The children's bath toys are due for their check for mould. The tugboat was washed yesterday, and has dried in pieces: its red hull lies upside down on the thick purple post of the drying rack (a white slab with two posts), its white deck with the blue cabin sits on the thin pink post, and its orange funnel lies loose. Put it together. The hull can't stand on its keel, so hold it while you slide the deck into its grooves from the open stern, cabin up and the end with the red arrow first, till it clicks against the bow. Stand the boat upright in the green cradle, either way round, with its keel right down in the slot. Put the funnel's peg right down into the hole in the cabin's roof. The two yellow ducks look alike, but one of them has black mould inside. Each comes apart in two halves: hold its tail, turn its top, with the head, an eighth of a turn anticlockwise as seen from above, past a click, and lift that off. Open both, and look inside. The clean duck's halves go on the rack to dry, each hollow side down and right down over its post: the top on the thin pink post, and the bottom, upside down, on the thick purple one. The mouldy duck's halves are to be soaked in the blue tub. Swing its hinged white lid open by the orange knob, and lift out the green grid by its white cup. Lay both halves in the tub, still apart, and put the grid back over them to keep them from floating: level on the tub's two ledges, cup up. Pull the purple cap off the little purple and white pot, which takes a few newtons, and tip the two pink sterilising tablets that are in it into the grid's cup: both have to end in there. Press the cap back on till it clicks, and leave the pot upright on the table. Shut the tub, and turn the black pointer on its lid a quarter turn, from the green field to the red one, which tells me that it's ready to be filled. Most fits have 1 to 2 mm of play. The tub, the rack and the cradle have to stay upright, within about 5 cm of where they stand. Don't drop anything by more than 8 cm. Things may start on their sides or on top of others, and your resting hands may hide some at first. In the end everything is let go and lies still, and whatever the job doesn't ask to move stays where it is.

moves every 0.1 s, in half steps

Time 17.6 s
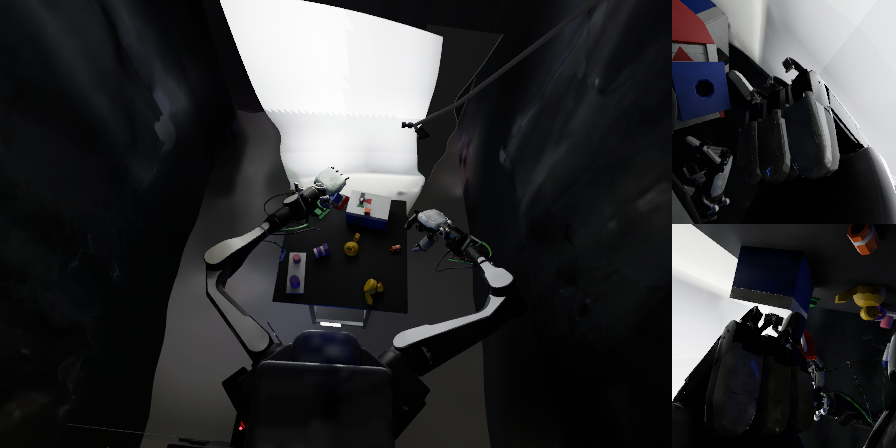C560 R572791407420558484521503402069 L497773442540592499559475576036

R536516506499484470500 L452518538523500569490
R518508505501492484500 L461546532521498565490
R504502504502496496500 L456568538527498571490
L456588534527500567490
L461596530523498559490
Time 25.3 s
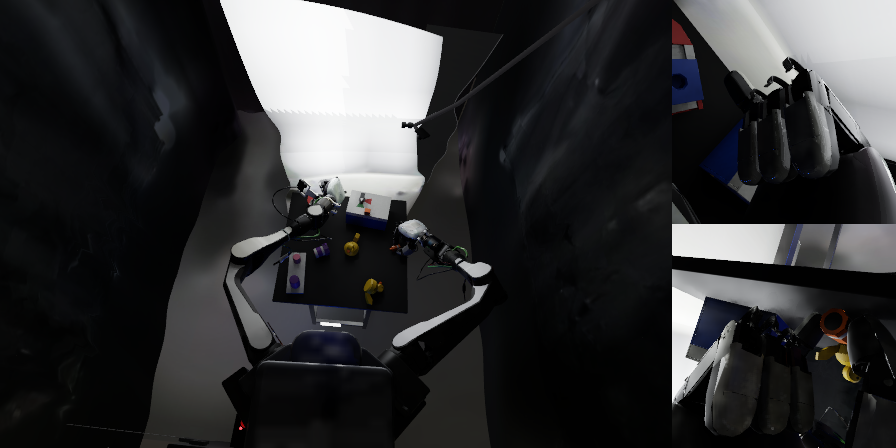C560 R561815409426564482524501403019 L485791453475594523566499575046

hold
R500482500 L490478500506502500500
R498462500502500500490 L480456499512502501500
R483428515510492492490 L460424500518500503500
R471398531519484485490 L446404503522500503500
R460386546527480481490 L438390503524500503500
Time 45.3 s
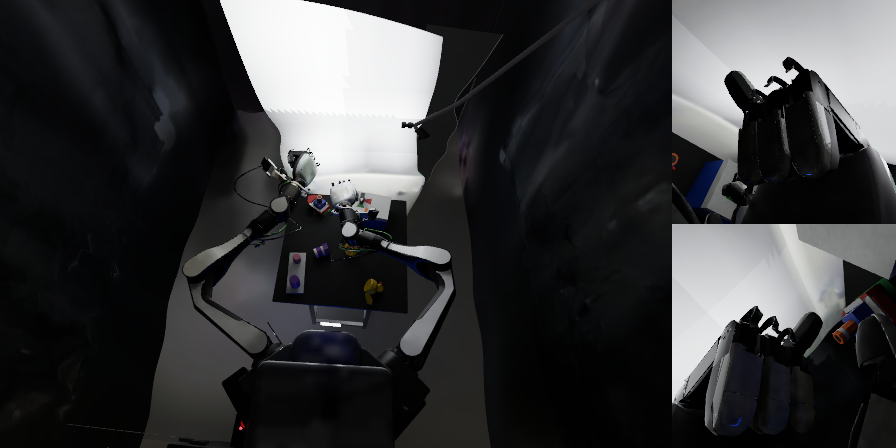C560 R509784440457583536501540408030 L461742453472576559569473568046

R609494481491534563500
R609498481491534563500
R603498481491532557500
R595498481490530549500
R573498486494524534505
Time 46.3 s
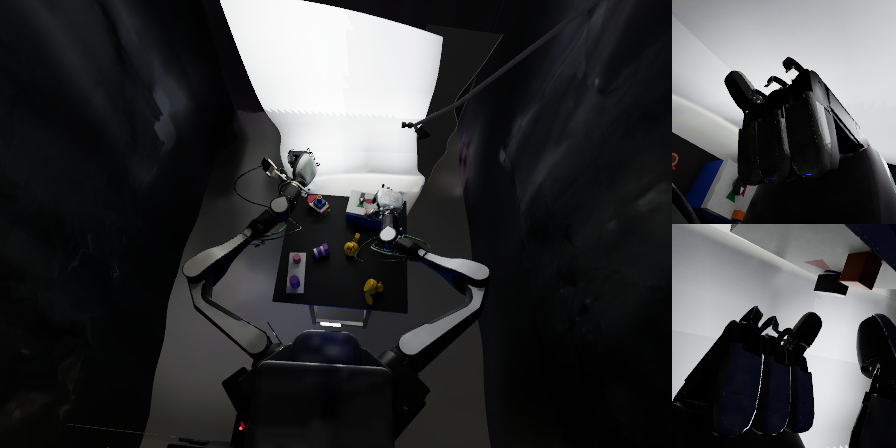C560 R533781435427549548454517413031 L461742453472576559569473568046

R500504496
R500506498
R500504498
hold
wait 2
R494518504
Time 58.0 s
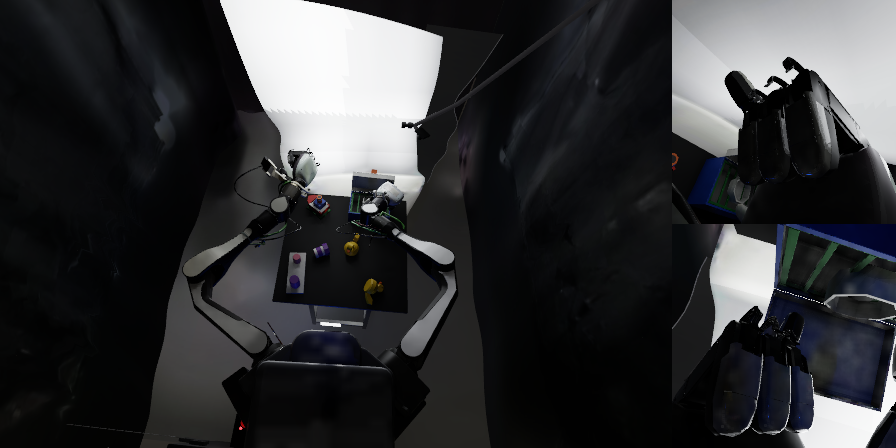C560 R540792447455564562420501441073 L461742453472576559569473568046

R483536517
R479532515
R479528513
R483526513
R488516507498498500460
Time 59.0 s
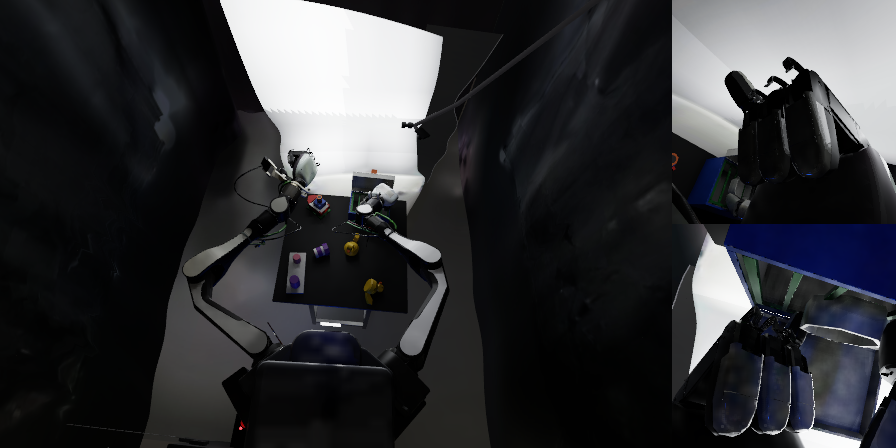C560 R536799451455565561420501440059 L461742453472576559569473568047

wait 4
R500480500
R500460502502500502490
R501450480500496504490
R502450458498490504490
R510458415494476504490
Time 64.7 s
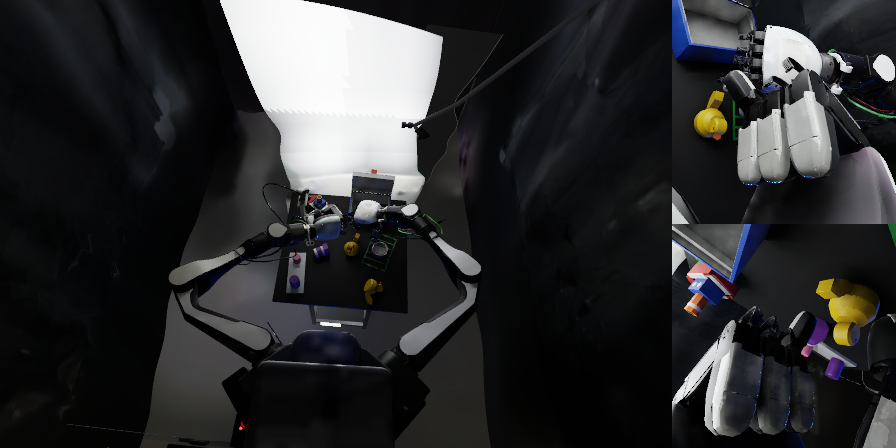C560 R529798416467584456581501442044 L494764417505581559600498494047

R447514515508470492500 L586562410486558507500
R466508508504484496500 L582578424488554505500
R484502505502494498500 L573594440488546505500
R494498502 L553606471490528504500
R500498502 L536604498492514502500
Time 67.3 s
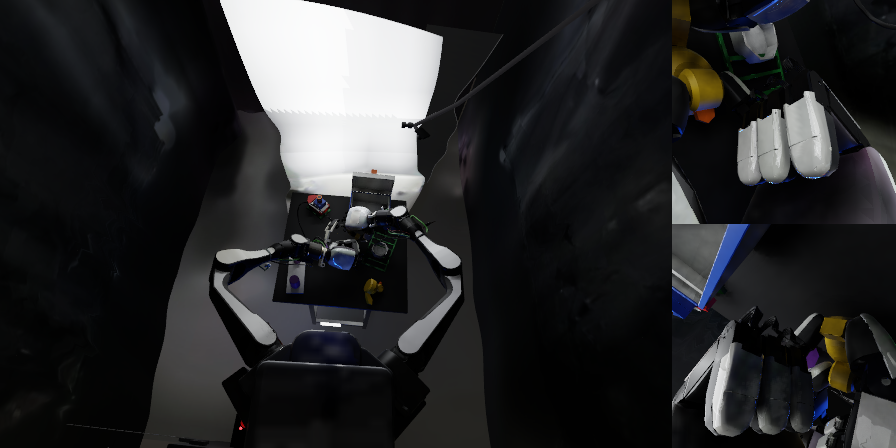C560 R522811419477587456588500453016 L515805405523586544589499454021

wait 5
R504502496500508500490 L502498498500486500490
R508500494500516500490 L502498496500470500490
R512500491500518498490 L502500494500462500490
R512500489498518500490 L502502492498462500490
R510500490498518500490 L506502490496466500490
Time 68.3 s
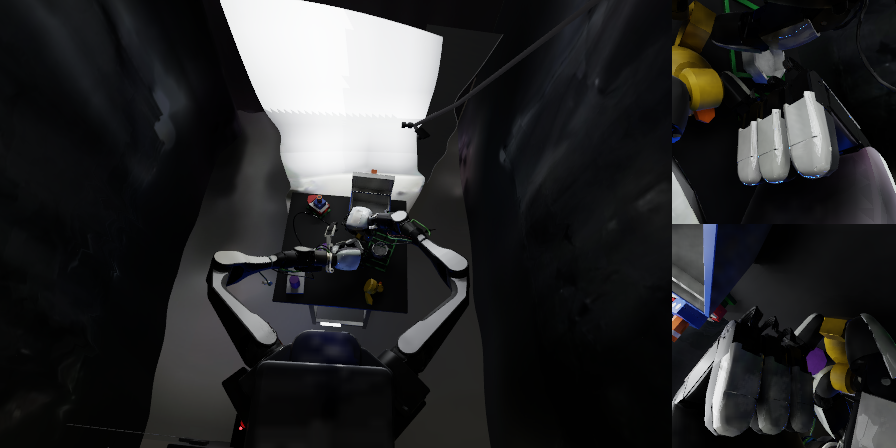C560 R523811418471587460581500441016 L515805406511586550598499479021

R510500490498518500490 L509502488496470500490
R510500490500518500490 L512502489496474500490
R512500489500520500490 L510504490494478500490
R512500489498520500490 L510504490494482498490
R512500489498518500490 L510502492494482498490
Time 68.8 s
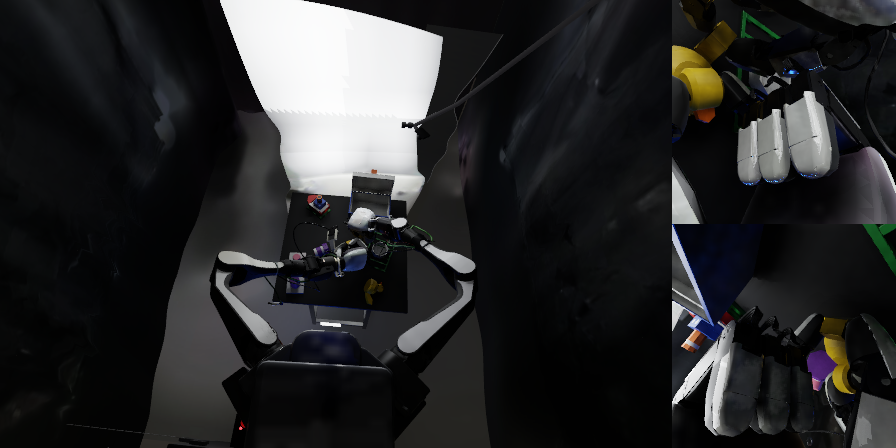C560 R525811417464587465570500428016 L516805405499585552600501500021

R508500492500510500490 L506486496496488498490
R504500494 L504472498496496496490
R504500498 L494456506
R506500502 L489444515
R508500504 L474452533506498496490
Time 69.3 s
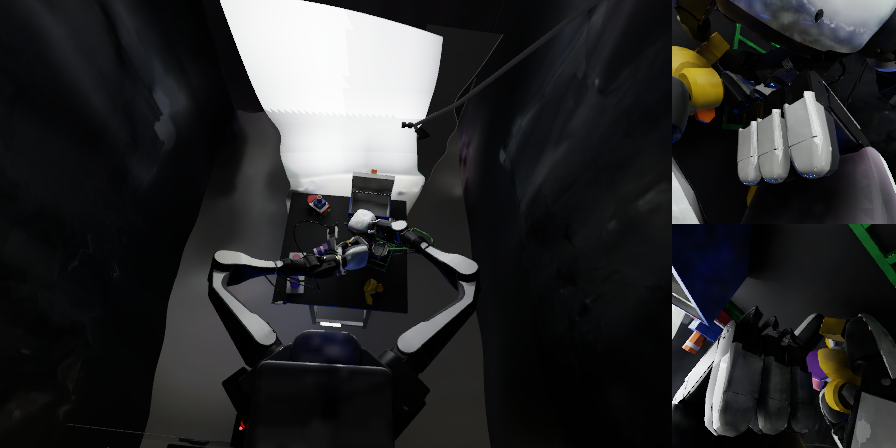C560 R525811415463586465568500427016 L516799405499587549600499503021

R504500504 L452476544
R502500504 L432494551506498504490
L421496560508498506490
L413494566506498504490
L409494568506498504490
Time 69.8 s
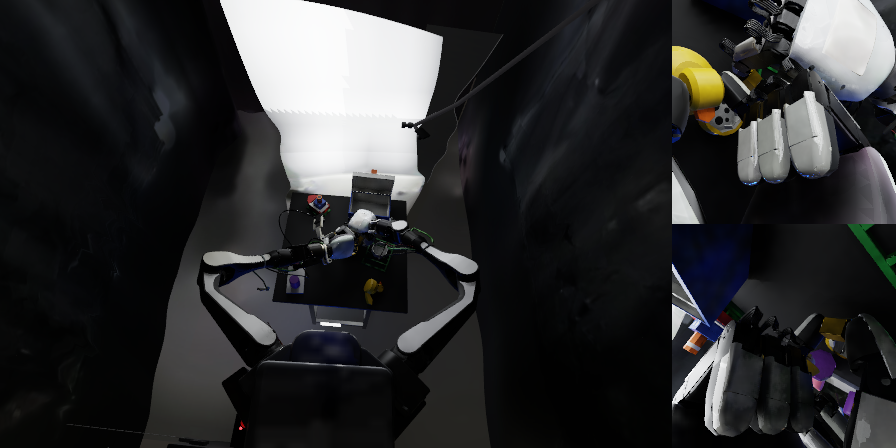C560 R525811415463586466568500426016 L502799415500588547600499503021

L423494560508498504490
L442494545506498502490
L469496523
L488496511
L498498502
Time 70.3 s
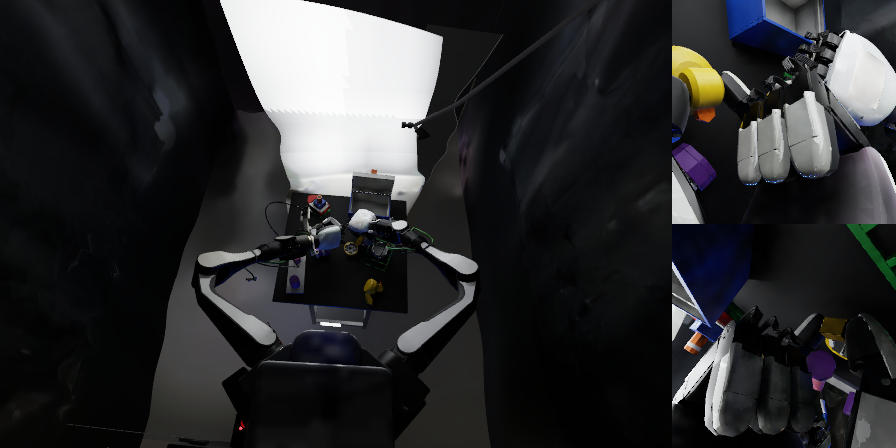C560 R525811415463586466568500426016 L492798423498587550600500504021

hold
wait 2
R523484487 L516476507498496498490
R545468476 L535454514494492498490
R580444460 L541440526496490498490
R608428453 L543438530498490498490
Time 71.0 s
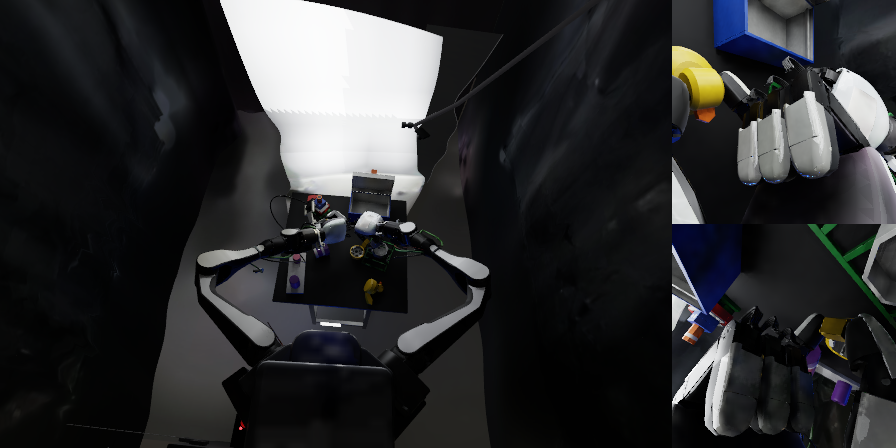C560 R533805409464586464569499428016 L496791425496590544599499511021

R616424452 L542450538496488498490
R616428456 L544456544496488498490
R591444468 L561464559498488494490
R567460475 L573470569498490490490
R535478486 L594486578488482497490
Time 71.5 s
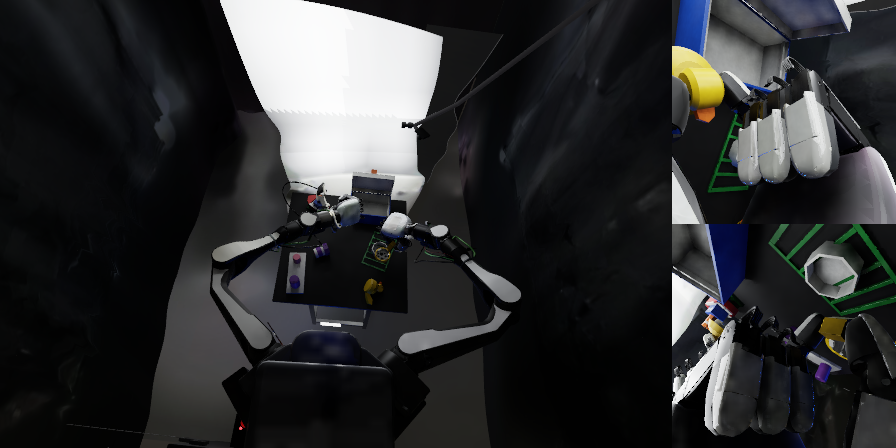C560 R554793401464587466568499426016 L508785437496594534597496523021

R510488494 L606498583482474507490
R498494498 L606500583490472510490
R494496498 L608504579492468506490
R494496498 L582518548500482504490
R494496498 L555536513500496502490
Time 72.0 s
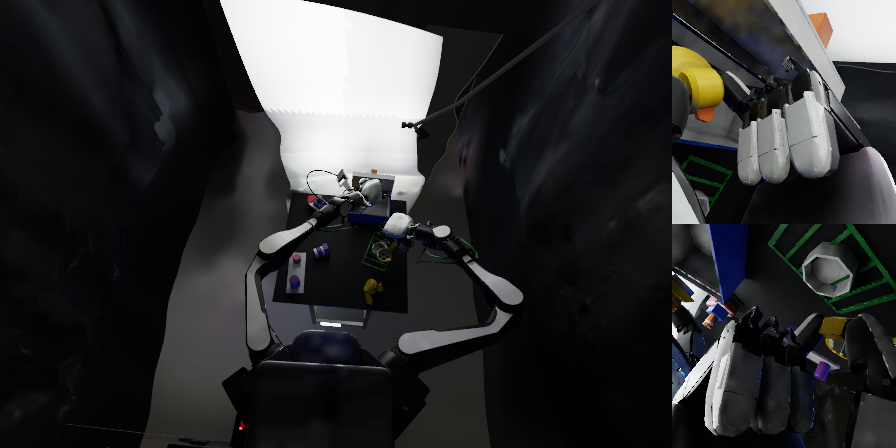C560 R554793400464587466568499426016 L525787452487596524591502542021

R496498500 L526534495
L504518496
L498500504
L498492506
L498494504
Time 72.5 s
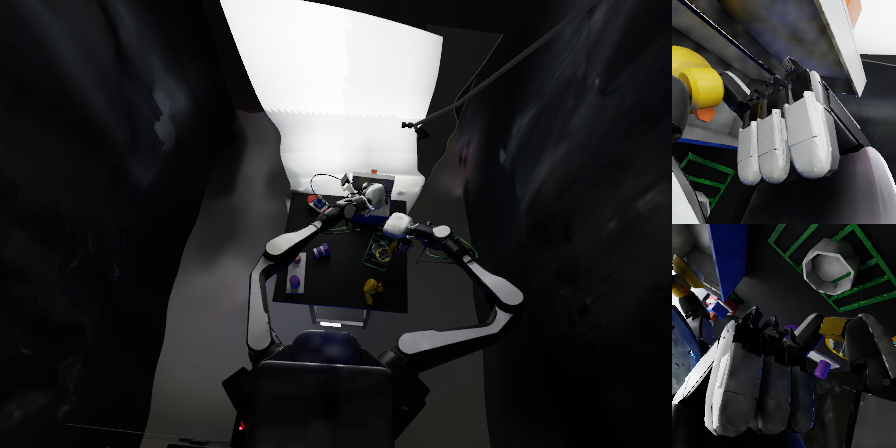C560 R554792400464587466568499426016 L527792451486597522591504542021

L500494504
L500496504
hold
hold
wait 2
L498504500
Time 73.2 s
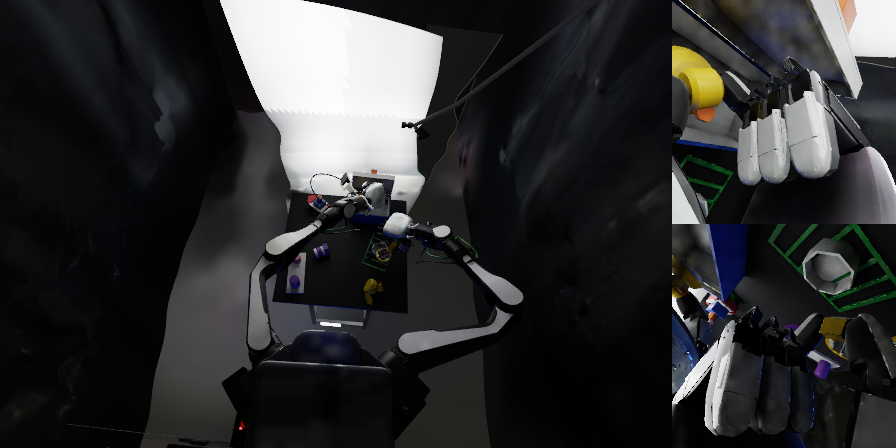C560 R554792400464587466568499426016 L527791451486596522590503542021

L498506500502498500490
L496530500
L500552498
L500560492
L502550492494498500490
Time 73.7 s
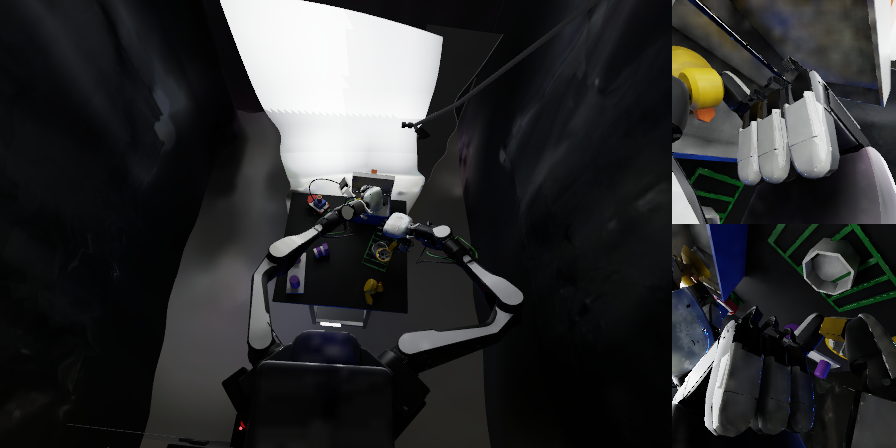C560 R554792400464587466568499426016 L525799452486596524590503543021

L504526494
L506508498
L506502498
L504502498
hold
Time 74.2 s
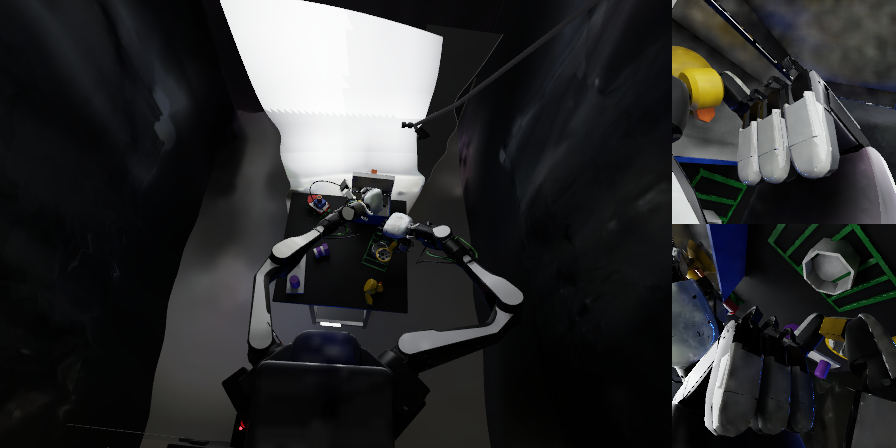C560 R554792400464587466568499426016 L526801452485596523590503544021

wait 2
L500502498500500500519
L500500498500500500519
L500500500500500500514
L498502500500500500509
L500502498500500500507
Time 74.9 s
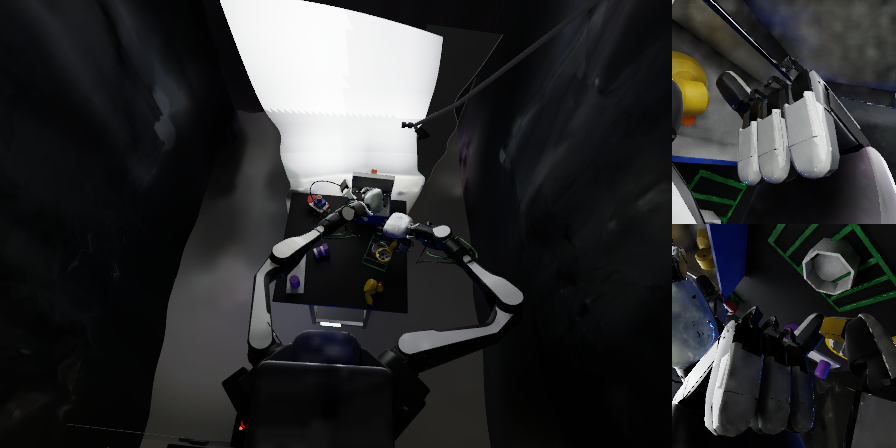C560 R554792400464587466568499426016 L526801452485596523590503544027

L500500500500500500505
L500500500500500500505
L500500500500500500505
L500486502500500498505
L498472502
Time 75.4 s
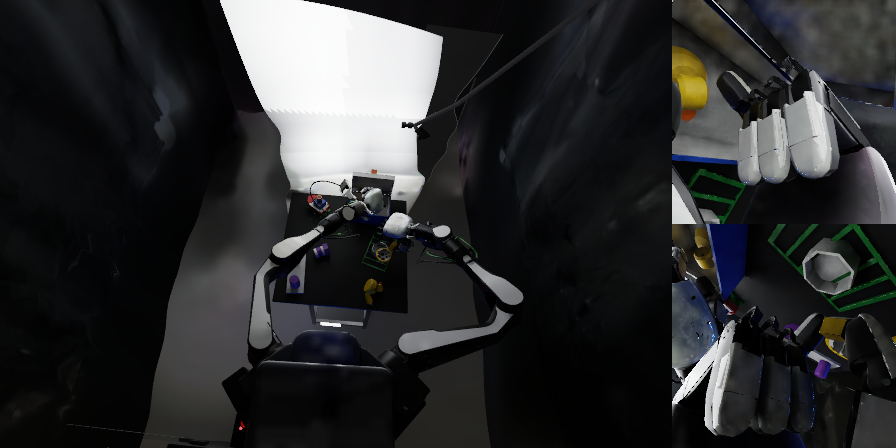C560 R554792400464587466568499426016 L526800451486597522590503544028

R495482522510492496490 L498460502
R490464547520482491490 L498452506
R484440581533470484490 L480448507
R479424599541464480490 L464444506
R469430616547458478490 L420444510
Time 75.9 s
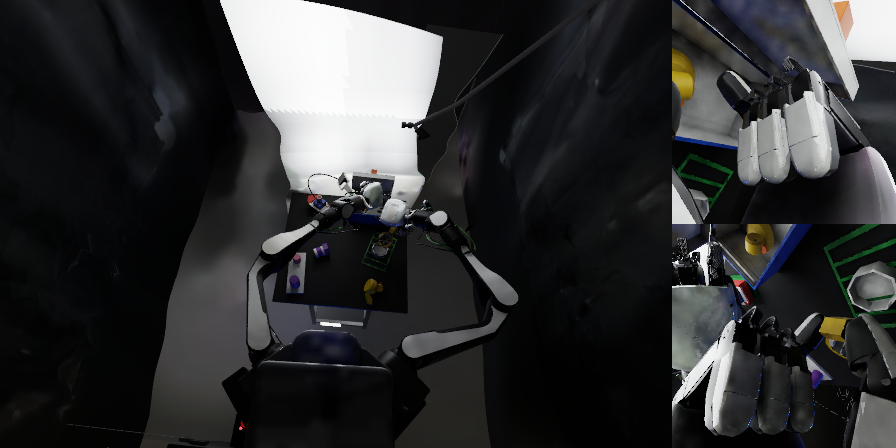C560 R553781416482597482582505443016 L523789451487597522590502543029

R466444624551452478490 L383444516
R462484626549450476490 L369450518
R460518624547450474490 L369454518
R459546608539458476490 L398464513
R458560594531462480490 L428474505
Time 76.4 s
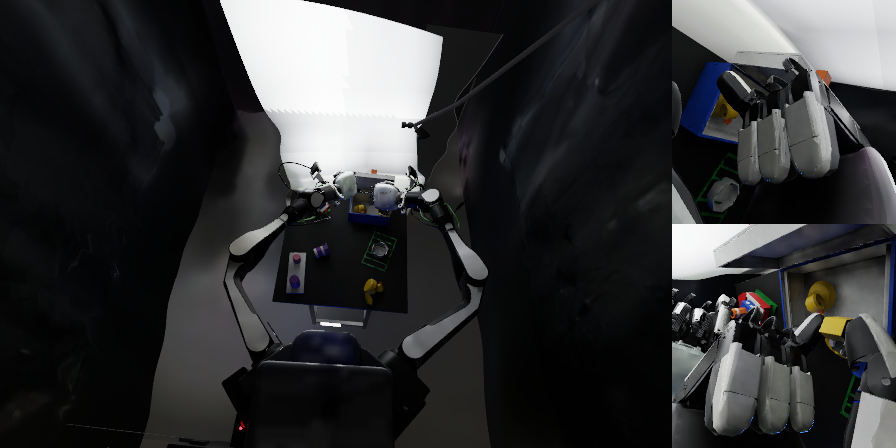C560 R549780446504597525598501482016 L498778455486596523590502544029

R465562554516478489490 L464488502
R473560519502492496490 L488498499
R478536501
R492516500
R496502500
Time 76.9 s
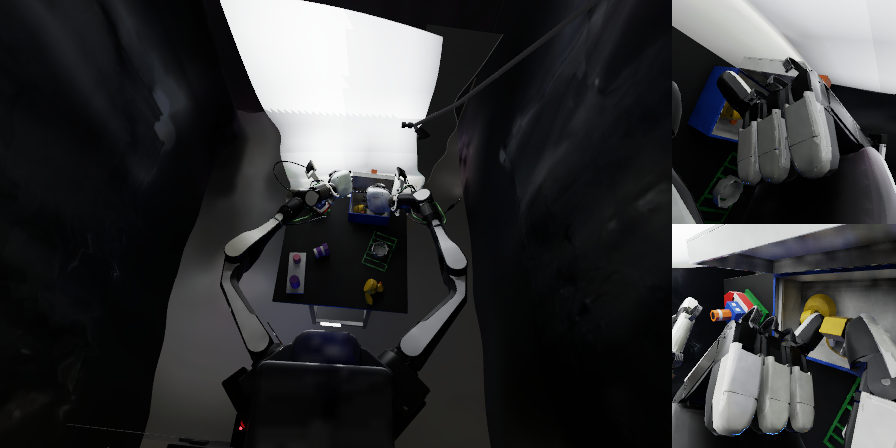C560 R545789451505596529599498490016 L495777454486596523590502544029

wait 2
R502504500
R502508500500502500490
R502528500
R502546500
R504552498
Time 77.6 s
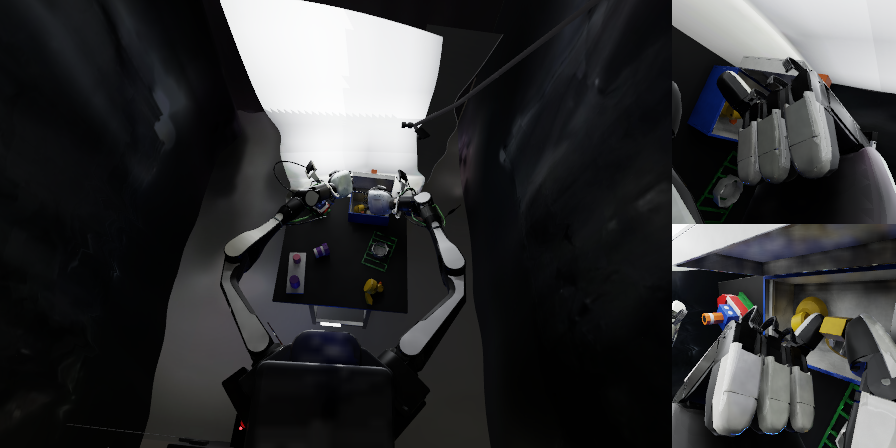C560 R546793451505595530599498489016 L496777454486596523590502544029

R498548498
R494528498
R494512498
R494502498
hold
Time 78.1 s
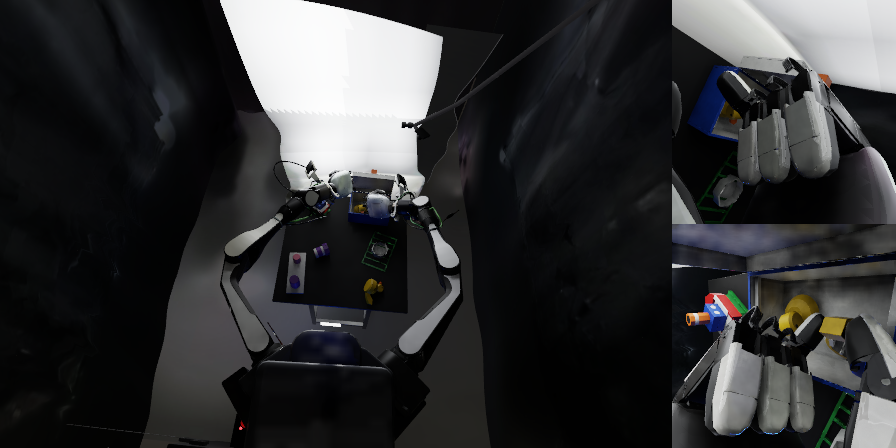C560 R546798451506596529599498489016 L496777454486596523590502544029

hold
R498500500500500500519
R500500500500500500519
R500500500500500500514
R500500500500500500509
R500500500500500500507
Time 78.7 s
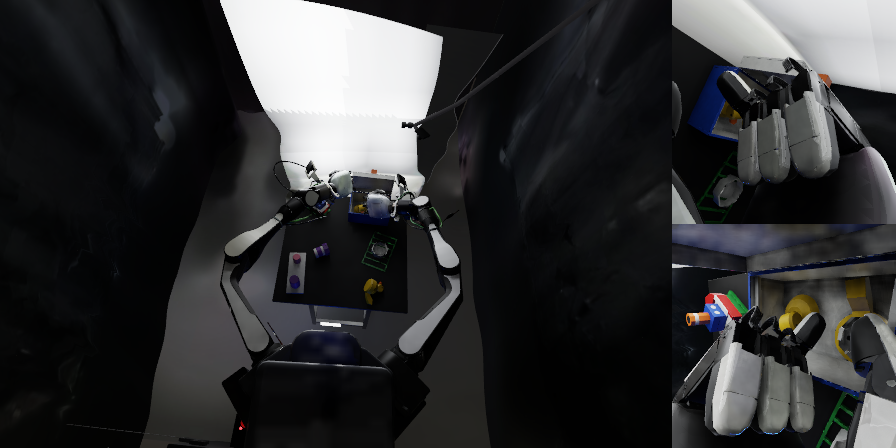C560 R546798451506596529599498489022 L496777454486596523590502544029

R500500500500500500506
R500500500500500500505
hold
R497478480 L509502474506504496500
R494458462 L518504449510510492500
R498454460 L530504412513512487505
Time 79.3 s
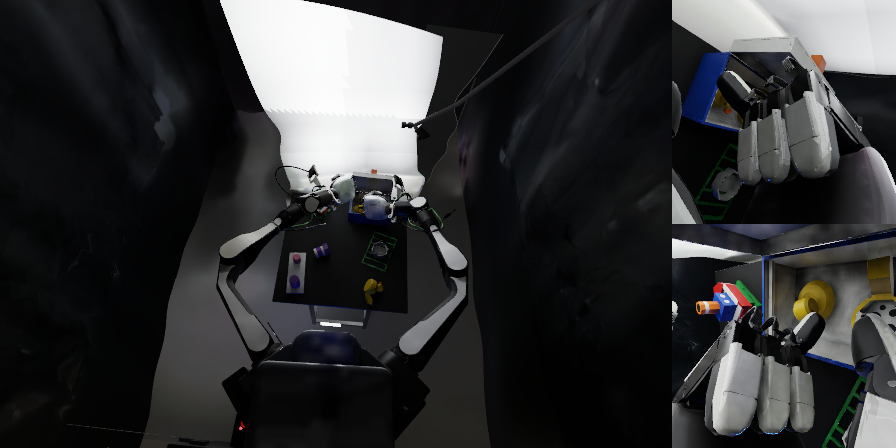C560 R542794446504596528600499490023 L499777448491595529592496540029

R513462471 L531504394513508481505
R519480487 L534498380513506483506
R516492497 L538498374511502483505
R510498500 L540498370505496488506
L546500366497492488505
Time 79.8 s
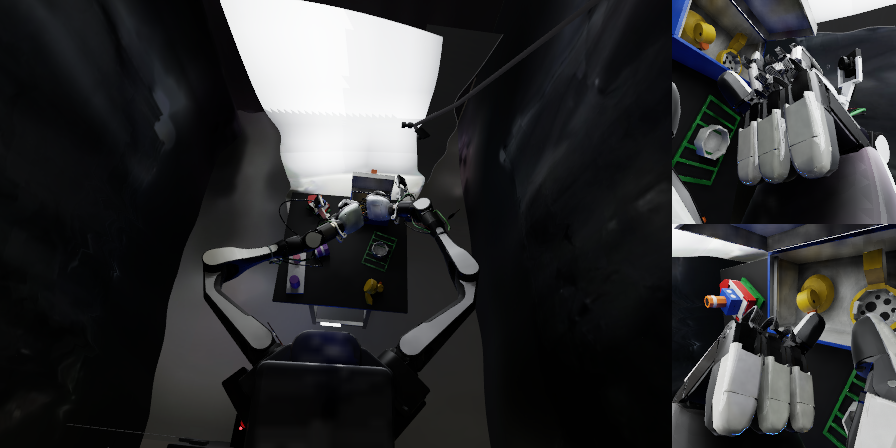C560 R544791443505596529599498489023 L509776420502592539591482538030

L552500363494494494506
L558498363494496498506
L560496363492500506506
L564494363493504512505
L564510363491506516506
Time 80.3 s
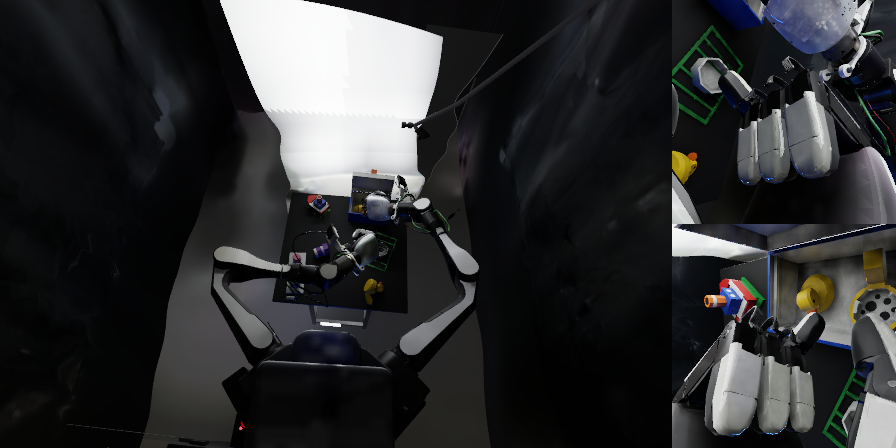C560 R544791443505596529599498489023 L519776391494593536590490542032

L562524365493508522505
L558550371493506524505
L556570379493504522505
L553588389493502522505
L549596398495502520505
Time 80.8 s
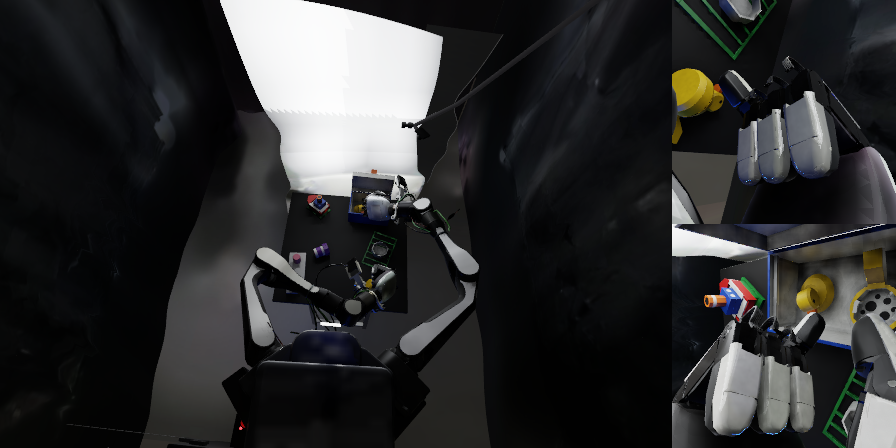C560 R544791443505596529599498489023 L529790365475591533591510541033

L542592410497500518500
L536582420497500514500
L529560441496500510500
L522542455496500508500
L513520477
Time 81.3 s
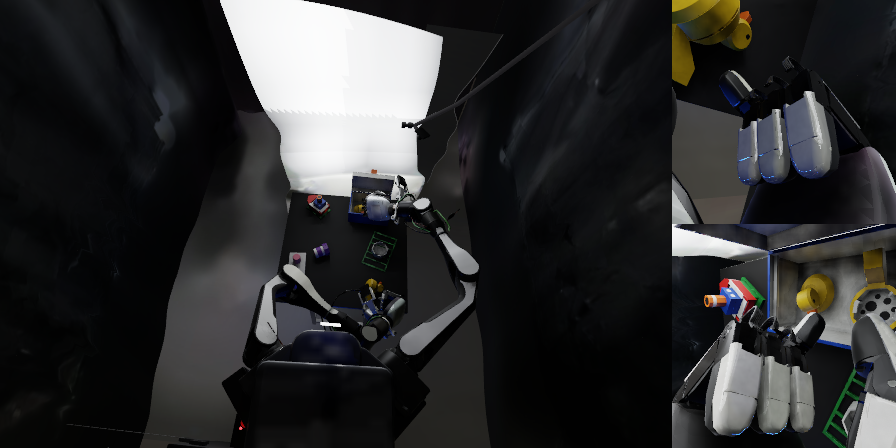C560 R544791443505596529599498489023 L535806350466589530589520540033

L506506492
hold
hold
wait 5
L491514512502500500500
L481528521
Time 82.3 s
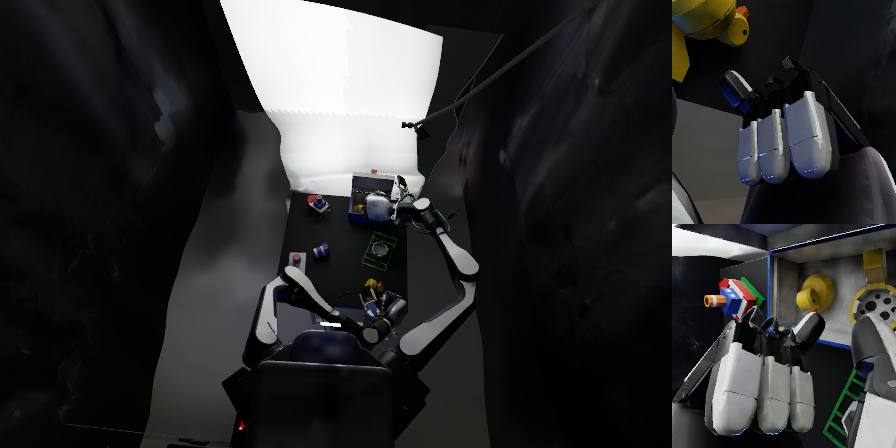C560 R544791443505596529599498489023 L536807350467589532590519540034

L475534525502498502496
L473530525
L479522523500498502494
L485520519500500500495
L488516511500500500481
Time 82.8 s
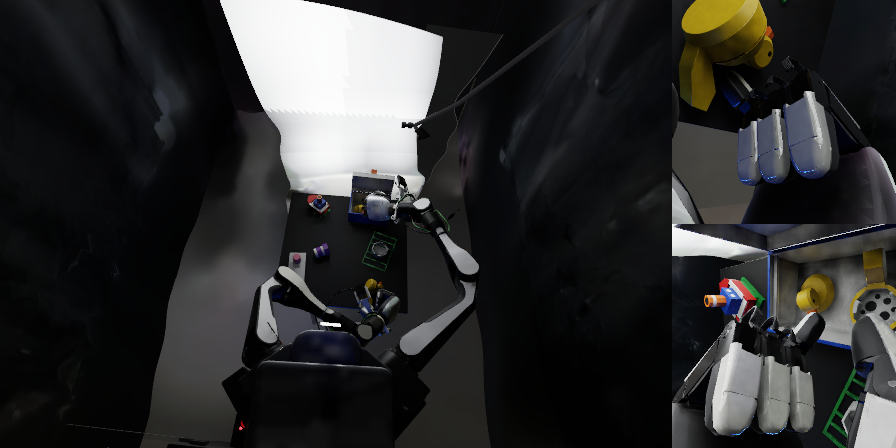C560 R544791443505596529599498489023 L532813355466588532589520541029

L492512504500500502482
L498508500498500500477
L500504500498500500485
L500502500500500500488
L500502500500500500488
L500502500500500500488
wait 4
R489490482489504513506 L500478500
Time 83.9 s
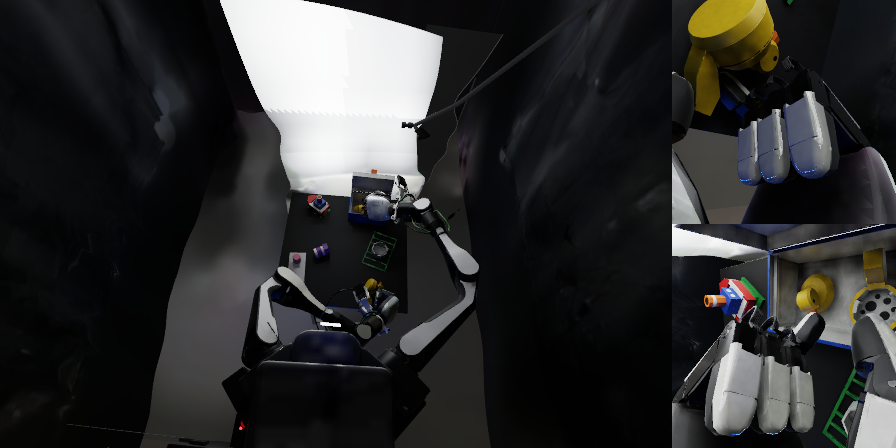C560 R544791443504596527599499488024 L531813356465588532589520541016

R480480463479506523506 L502454500
R467462441468506534508 L494444508492510492490
R462454426458508542507 L489440521485520485490
R460446418456508548509 L466446540473524477490
R460444412454510550508 L447448555465526472490
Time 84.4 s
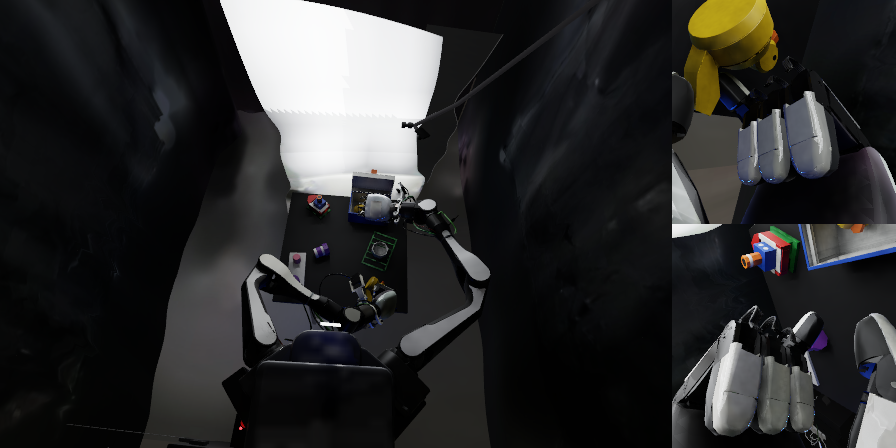C560 R534782426472596494594526477028 L530804356479596518596516524016

R462448410450510550510 L433444571460518466490
R464450410450510548508 L424442580456510462490
R464452410450512548510 L420440584454504454490
R464454410450512548509 L420442586451500448490
R468460417454512544509 L418448584453502446490
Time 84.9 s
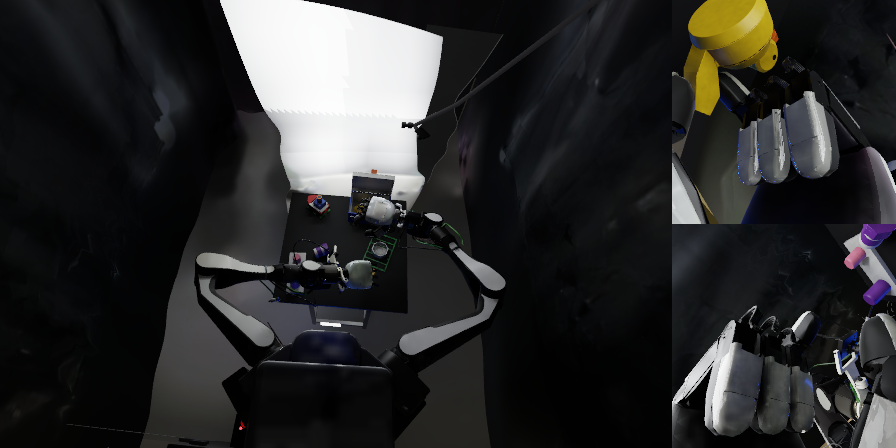C560 R523770406436568464576547455034 L520794365511597481599491511016

R472466425458510538508 L418450582451500442490
R479476445469506527507 L426450576455506436490
R486482461479504519506 L431452569459510434490
R495492478488502511506 L439456561469514435490
R500498492496502502505 L449462555481516437490
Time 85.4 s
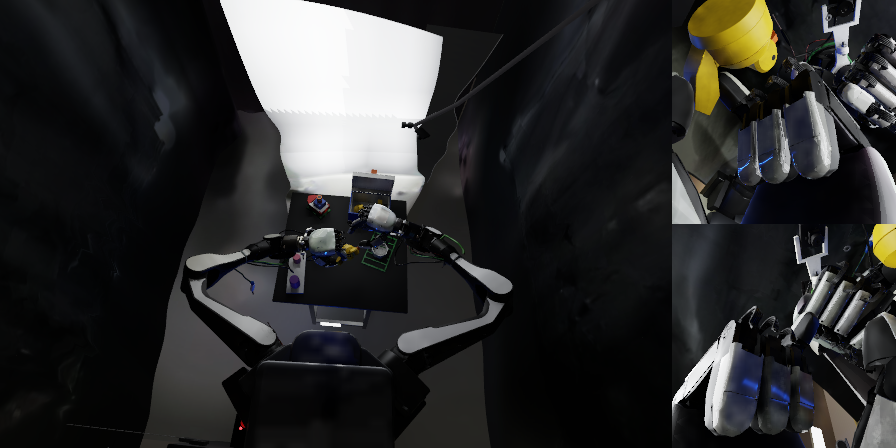C560 R518764393422541454562550440038 L503781381554563445581444516016

R502502500498502500505 L466476540492514454490
R500500500500500500505 L483488525496510468490
R500500500500500500505 L498492508499506482490
L506496500500504492490
L506498496
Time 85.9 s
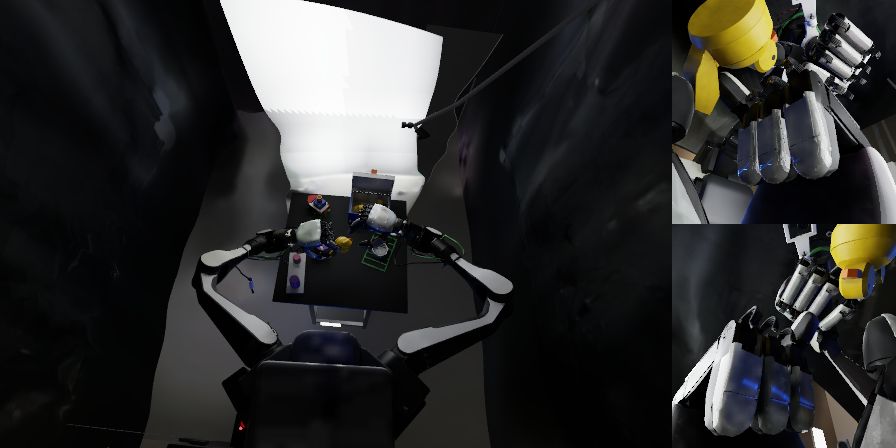C560 R518765393421541454562550439039 L499779386562551440570430513016

L506496496
L504496500
L502496500
L502496500
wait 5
R490514494502504498500
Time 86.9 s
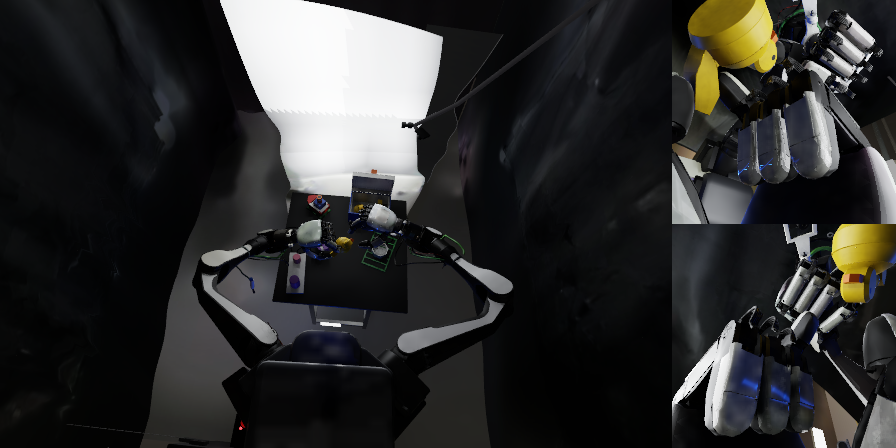C560 R518765394421542455561550439039 L499779385562550440570430513016

R478530491504508498500
R469534485
R467532486
R470526491
R472524493
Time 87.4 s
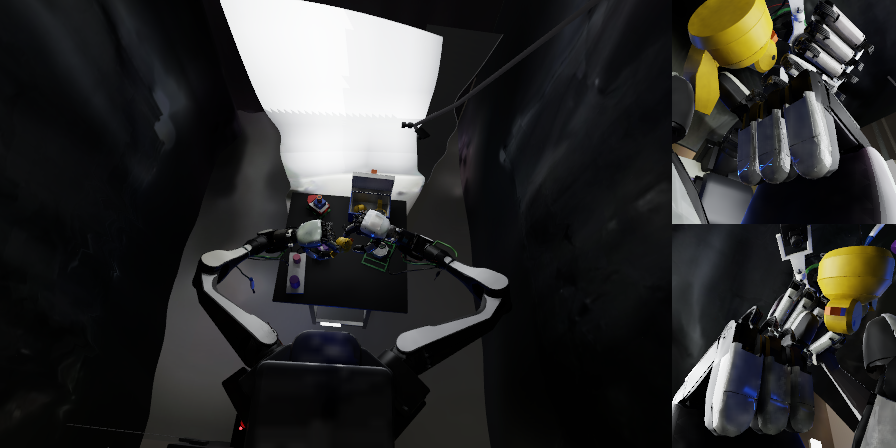C560 R513771392420544459560550438039 L499779385562550440570430513016

R482514495498498500460
R490506494498498500460
R496502496498500500475
R498500500500500500484
R498502498500500500484
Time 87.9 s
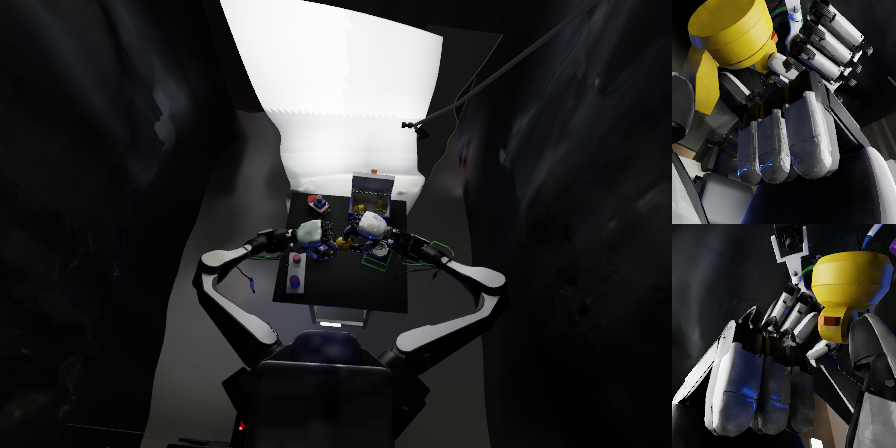C560 R511773392420543458560550438021 L499779385562550439570430513016

R498502498500500500484
hold
hold
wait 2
R500498504504486492490
R498494508507472486490
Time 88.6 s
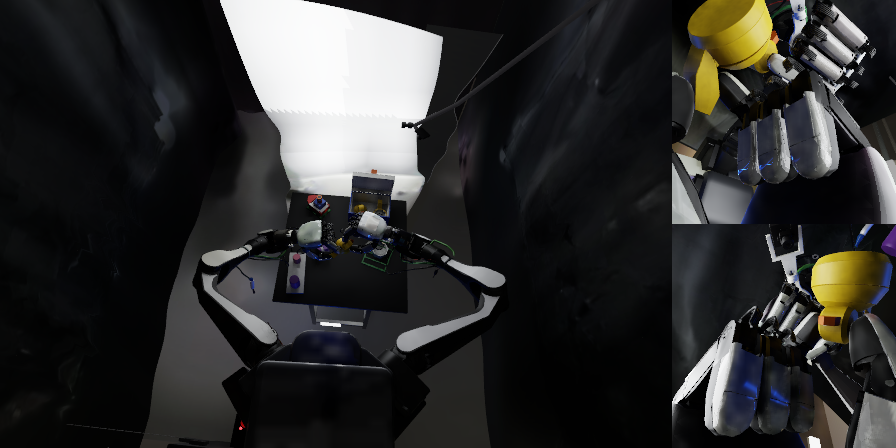C560 R511773391424545453565548441021 L500779385561550439570430513016

R497494512513466481490
R495496512515466481490
R492496510515464481490
R492496510515464481490
R490496508515464481490
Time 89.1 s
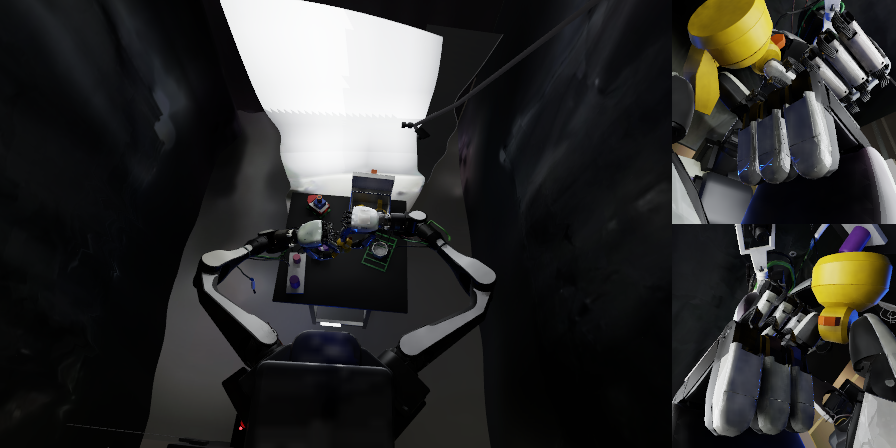C560 R511772392450561438586539468021 L500779385562550439570429513016

R488496509513464481490
R488496509511464481490
R488496507511464481490
R488496505513462481490
R486496505511462481490
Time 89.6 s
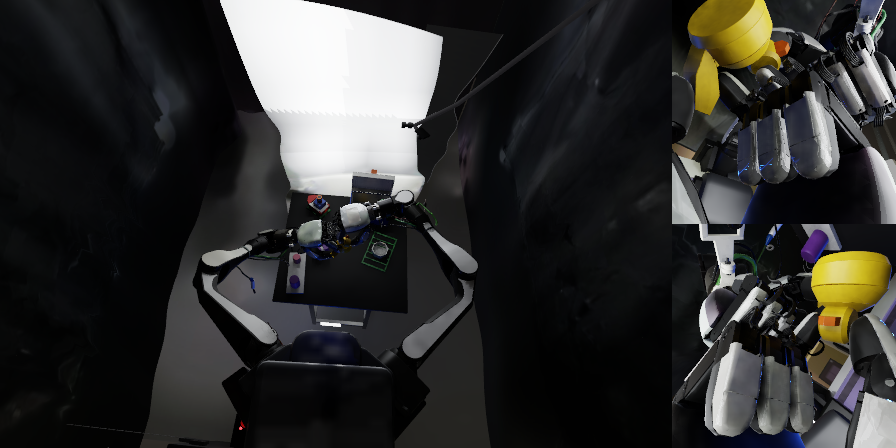C560 R510772393481572433597525498021 L500779385562550439570429513016

R492490498508476490490
R496482494504490496490
R508478494
R514478497 L502502498
R528464501 L502504500
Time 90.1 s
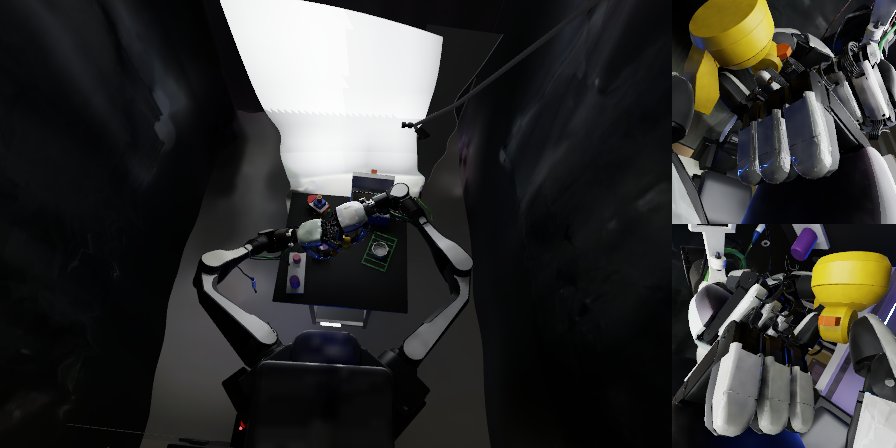C560 R510769393488574434598520506021 L501777385563548439568427512016

R538448504500500502490 L498508500
R532440502 L496512500
R524442505 L492516498500500508490
R520456505 L488524497501500512490
R516468503 L484534497501500514490
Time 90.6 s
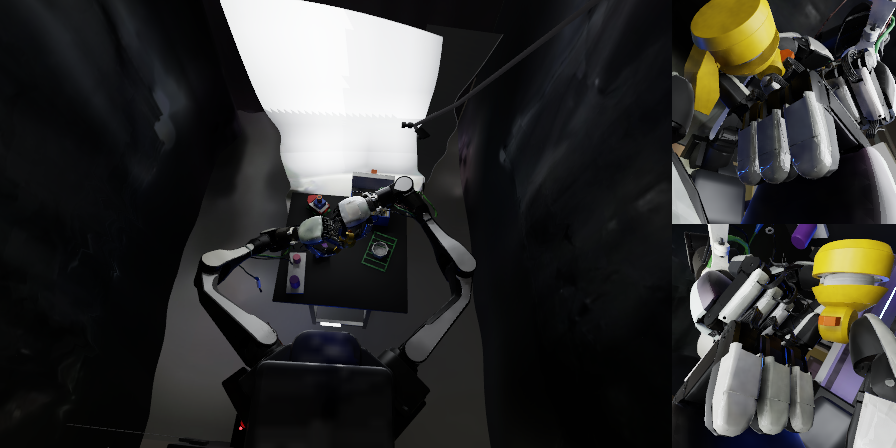C560 R513762392491575434598518507021 L503772386566544440563423513016

R516476503498502506490 L482540497501500516490
R516478503498502506490 L482540497499500516490
R516478503 L482540497499500516490
R516478503 L482540497499500516490
R516478503 L482540497499500516490
R514478503 L482540497499500516490
R514478503 L482542497499500516490
R516478503 L482542497499500516490
R516478503 L482540497501500516490
R514478503 L482540497501500518490
R514478503 L482540497501500518490
R510486502500502502490 L488526499501500512490
R504496498500500500490 L496512498500500506490
R500500498 L502500498500500500490
R498502498500498500490 L508490500502500496490
R500498498506504496490 L506492500
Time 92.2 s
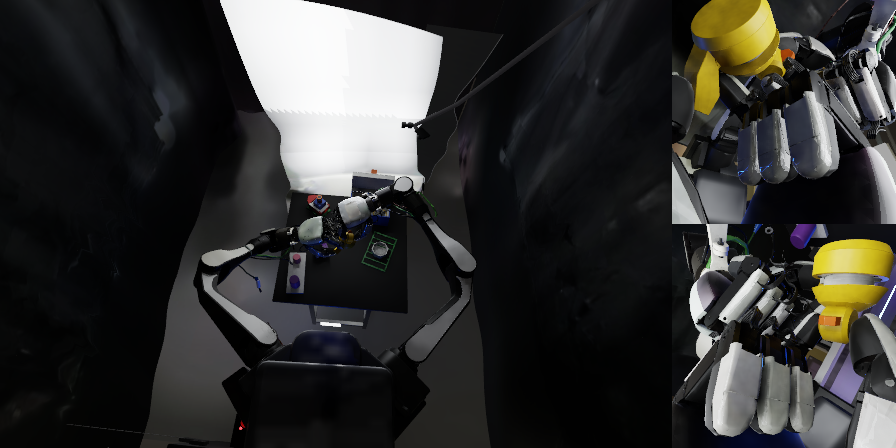C560 R513762392491575435598518507021 L503772385566545440563424512016

R502490496512510491490 L506492500
R502486496518510489490 L506490500
R502486496518510489490 L506490500
R506488500510508496490 L504488500
R510488508504504500490 L504486500
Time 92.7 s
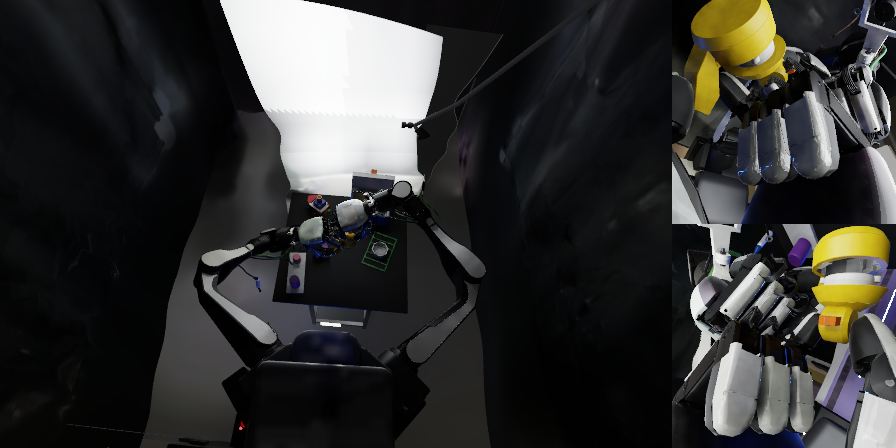C560 R513761391494582443600509502021 L503773386566546440564424512016

R512488509 L504490500
R512488509 L504494498
R519480511 L502496500
R527472515 L502496500
R531466517
